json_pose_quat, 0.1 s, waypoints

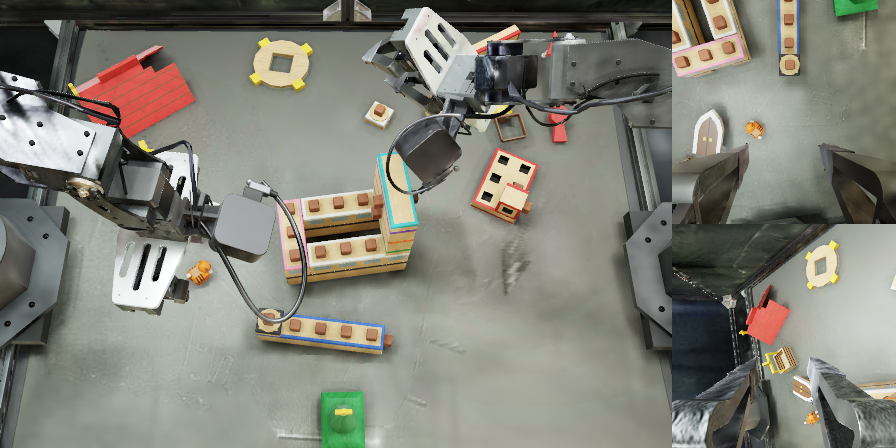R 162 -36 250, 44 67 -60, -15 -60 -78, 35. L -46 167 193, -4 -14 -99, -99 13 3, 54. Camera -267 12 839, 38 0 -92, 1 -100 0
{"right": {"position": [0.162, -0.036, 0.250], "rotation": [0.413, -0.879, 0.165, -0.173], "gripper": 0.035}, "left": {"position": [-0.046, 0.167, 0.193], "rotation": [0.064, 0.657, -0.750, 0.039], "gripper": 0.054}}

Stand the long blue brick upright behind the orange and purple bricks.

{"right": {"position": [0.166, -0.037, 0.253], "rotation": [0.432, -0.869, 0.176, -0.164], "gripper": 0.034}, "left": {"position": [-0.049, 0.156, 0.191], "rotation": [0.052, 0.658, -0.751, 0.030]}}
